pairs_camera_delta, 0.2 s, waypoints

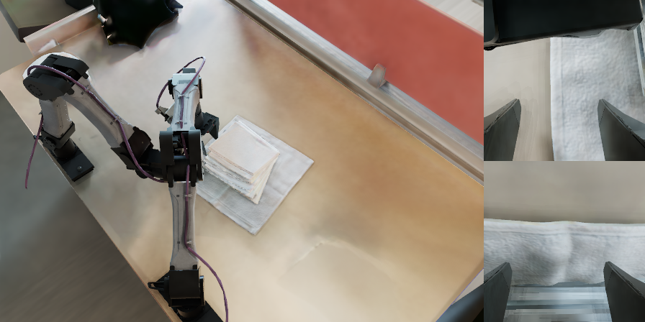R -104 -52 1308, 6 55 83, 52 -73 45, 62. L -166 -2 1276, 55 -26 79, 78 51 -37, 53. Camera 1087, 0 -56 -83

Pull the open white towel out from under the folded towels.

R: position x=+4 y=+14 z=+13 rotation rx=-1.5 ry=-1.1 rz=-0.1 grip=-1 | L: position x=+1 y=+0 z=+11 rotation rx=+1.7 ry=-1.2 rz=+0.0 grip=-1
